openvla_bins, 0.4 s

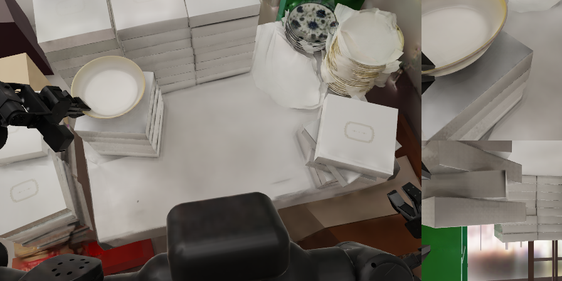R 487 129 926, -49 -81 32, 0 -37 -93, 69. L -328 -83 918, 42 -5 91, -61 72 32, 5. Camera 1103, 0 -37 -93

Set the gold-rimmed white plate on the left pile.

128 128 128 128 128 128 168 127 136 143 128 128 128 0
